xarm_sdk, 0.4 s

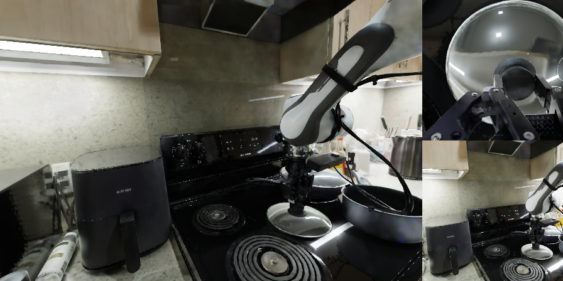R 525 -111 60, -3 -1 -100, 10 99 -1, 42. Camera 253 411 365, 81 -56 -15, -58 -82 -5
arm.set_servo_cartesian([525.3, -111.2, 59.8, -179.5, -1.5, 174.0])
arm.set_gripper_position(406)

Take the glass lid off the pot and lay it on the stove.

arm.set_servo_cartesian([524.7, -107.5, 57.6, -179.8, -0.3, 173.9])
arm.set_gripper_position(13)
